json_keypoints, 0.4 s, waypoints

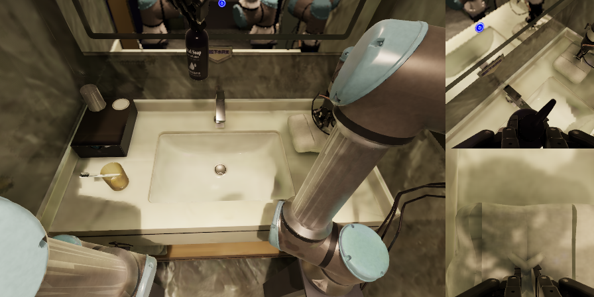R 503 -456 82, 1 -7 -100, -3 100 -7, 17. L 464 32 498, 31 -30 -90, -71 -71 0, 28. Camera -111 -1 763, 60 -5 -80, -4 -100 3
{"right": {"points": [502.2, -447.9, 201.7, 503.4, -474.6, 83.3, 502.3, -438.1, 80.7]}, "left": {"points": [427.5, 68.1, 606.2, 447.4, 14.6, 497.9, 481.6, 48.6, 498.1]}}

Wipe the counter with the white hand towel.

{"right": {"points": [469.5, -447.6, 200.6, 470.2, -466.0, 81.6, 469.6, -445.7, 80.2]}, "left": {"points": [427.5, 68.1, 605.6, 457.5, 23.9, 497.7, 472.0, 38.4, 497.7]}}
